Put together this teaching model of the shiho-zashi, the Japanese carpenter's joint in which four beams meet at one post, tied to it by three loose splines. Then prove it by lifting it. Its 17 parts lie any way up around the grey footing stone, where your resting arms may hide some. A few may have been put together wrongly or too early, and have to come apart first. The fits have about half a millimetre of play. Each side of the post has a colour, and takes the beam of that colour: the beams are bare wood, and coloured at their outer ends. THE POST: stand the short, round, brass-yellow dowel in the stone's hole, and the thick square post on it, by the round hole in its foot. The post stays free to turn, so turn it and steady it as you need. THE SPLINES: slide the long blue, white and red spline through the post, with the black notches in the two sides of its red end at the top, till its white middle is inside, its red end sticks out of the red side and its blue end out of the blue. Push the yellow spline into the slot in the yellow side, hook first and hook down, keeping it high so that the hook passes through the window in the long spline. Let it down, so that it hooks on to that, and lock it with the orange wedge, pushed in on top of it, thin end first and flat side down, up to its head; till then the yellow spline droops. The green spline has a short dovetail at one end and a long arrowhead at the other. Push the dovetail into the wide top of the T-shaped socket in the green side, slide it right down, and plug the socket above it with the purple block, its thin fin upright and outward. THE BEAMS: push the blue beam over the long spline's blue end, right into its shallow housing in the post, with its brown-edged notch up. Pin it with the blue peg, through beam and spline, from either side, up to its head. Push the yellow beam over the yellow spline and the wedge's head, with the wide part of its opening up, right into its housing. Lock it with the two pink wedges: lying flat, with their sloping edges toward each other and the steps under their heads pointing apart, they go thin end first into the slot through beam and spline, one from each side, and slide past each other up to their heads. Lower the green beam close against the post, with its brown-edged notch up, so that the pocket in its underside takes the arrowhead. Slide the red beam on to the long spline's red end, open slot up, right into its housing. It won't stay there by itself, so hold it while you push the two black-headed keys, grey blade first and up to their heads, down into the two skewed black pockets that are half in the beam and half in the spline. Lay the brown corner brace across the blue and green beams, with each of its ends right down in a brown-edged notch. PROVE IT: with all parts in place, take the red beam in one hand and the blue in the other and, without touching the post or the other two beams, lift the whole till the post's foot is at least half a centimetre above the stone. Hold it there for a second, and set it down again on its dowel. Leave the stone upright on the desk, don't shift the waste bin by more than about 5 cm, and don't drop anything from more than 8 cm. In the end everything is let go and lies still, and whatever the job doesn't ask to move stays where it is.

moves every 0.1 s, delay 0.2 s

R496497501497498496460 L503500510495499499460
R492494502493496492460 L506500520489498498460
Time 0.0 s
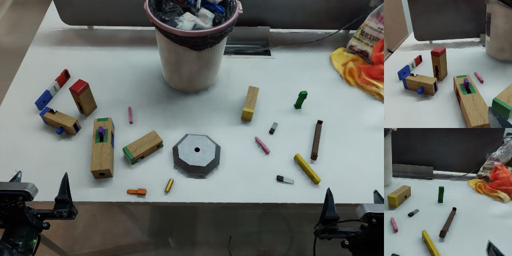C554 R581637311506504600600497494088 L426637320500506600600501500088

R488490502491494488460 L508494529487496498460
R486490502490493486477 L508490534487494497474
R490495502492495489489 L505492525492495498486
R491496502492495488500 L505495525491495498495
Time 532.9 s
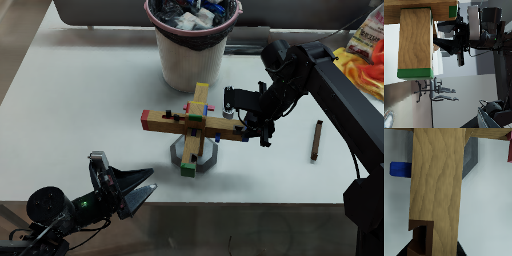C554 R534646353465594505512500599032 L482638318588499548500400498070

R500500506500492501490
R500500506500493501490
R500500504499495501490
R500500501
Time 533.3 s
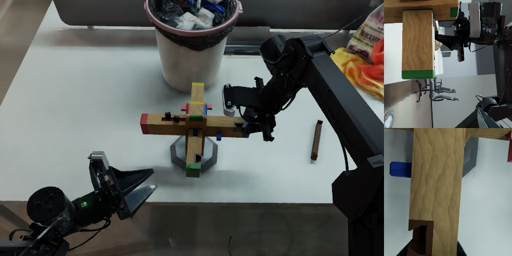C554 R534646356465594502503499600032 L482639318588499548500400499070

hold
hold
hold
L506500497505501503460
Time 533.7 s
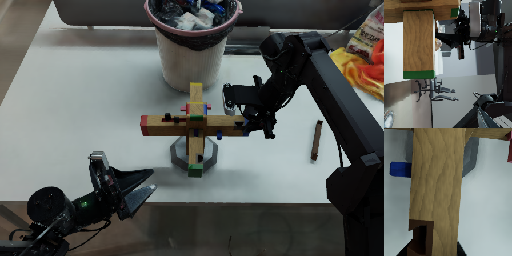C554 R534646357465594500500500600032 L482639318588500548500400499070

R500500500500500500490 L512500495509501505460
R500500500500500500528 L518500491515502508473
R500500499500500500528 L521498489519503509492
R500500499500500500520 L522495486521503510500
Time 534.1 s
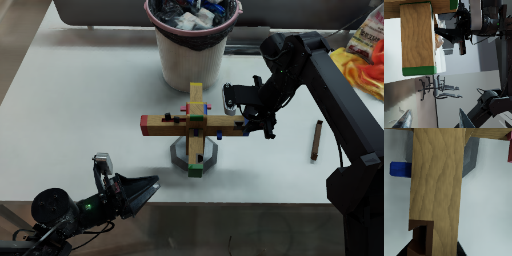C554 R534646357465594500500500600035 L485640316589500546504400493035

L522493485522503510500
R504489498501502500500 L521493485522503509500
R508479496502504500500 L520495484521503509500
R517484497503511502500 L519494484521503509500
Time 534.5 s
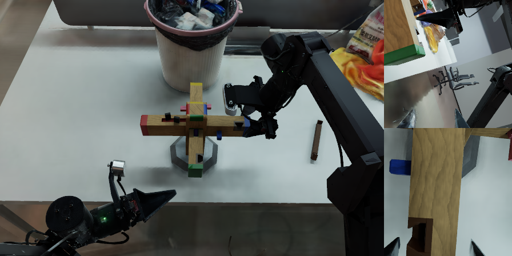C554 R534646357465594500500500600058 L494639310591500540514406469031

R523494499505517503500 L518493485521502509500
R526504504506520504500 L518493487522502508500
R524506507508521505500 L518494488522502508500
R524506507508521505476 L517493489522502508500
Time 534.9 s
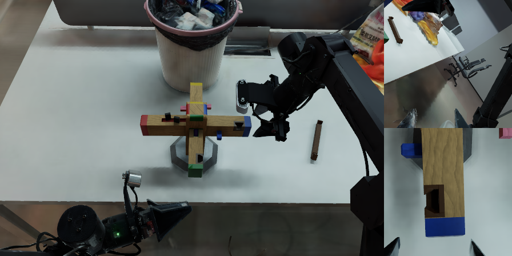C554 R541642354463593508513497599058 L501637302594500535520418446031

R524506507508521505476 L517493490522501507500
R524506506508521505486 L517493493522501507500
R524506506508521505500 L518492495523500507500
R525506506508521504500 L518492498523499507500
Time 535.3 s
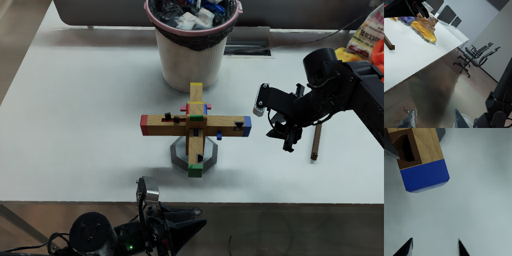C554 R550645354463589525538490592036 L508636297595500531523437426031

R526506506508522504500 L518495500522499507500
R526507505508522504500 L519496503522498507500
R525507505509522504500 L520495505522498507500
R524506505509522504500 L520495509523497507500
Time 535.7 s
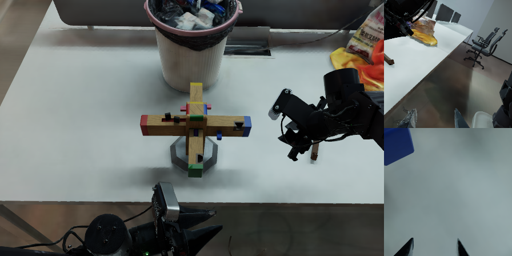C554 R559648353467585541560486578035 L515635296596499529527461412031

R524506505509522504500 L520497511523497507500
R523506505509522504500 L521500514522496507500
R522506504509522504500 L521499515522496506500
R521506505510522504500 L521501518522495506500
